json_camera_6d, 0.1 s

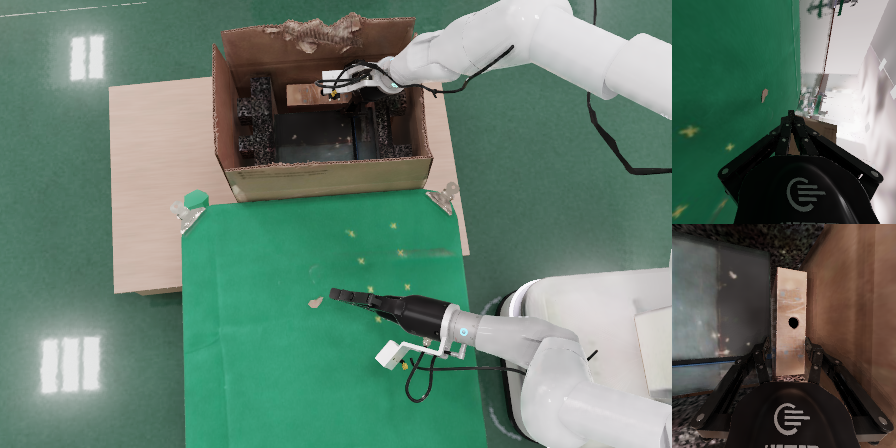R 10 -299 1474, -42 -2 91, -5 -100 -4, 63. L -1 139 1251, -87 -17 46, -39 -34 -86, 0. Camera 1327, 0 -24 -97
{"right": {"position": [0.010, -0.299, 1.474], "rotation": [-0.906, 0.068, -0.417, -0.055, -0.998, -0.043], "gripper": 0.063}, "left": {"position": [-0.001, 0.139, 1.251], "rotation": [-0.304, 0.926, -0.225, -0.386, -0.335, -0.859], "gripper": 0.000}}

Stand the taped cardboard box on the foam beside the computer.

{"right": {"position": [0.006, -0.303, 1.450], "rotation": [-0.901, 0.083, -0.426, -0.068, -0.996, -0.050], "gripper": 0.064}, "left": {"position": [-0.001, 0.139, 1.254], "rotation": [-0.304, 0.926, -0.225, -0.389, -0.336, -0.858], "gripper": 0.000}}
